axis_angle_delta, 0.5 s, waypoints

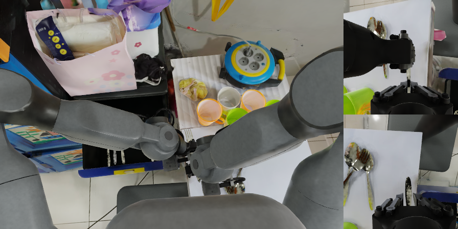R 248 -112 63, 11 1 -99, -13 99 0, 24. L 305 -105 62, 4 -40 -92, -7 91 -40, 7. Camera 102 -17 976, 36 -2 -93, -6 -100 0

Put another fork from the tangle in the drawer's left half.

right position: -0.2 -0.1 2.6; rotation: 0.56 -0.11 -0.82 0.1; gripper: 2.4
left position: 0.0 0.0 0.0; gripper: 0.0
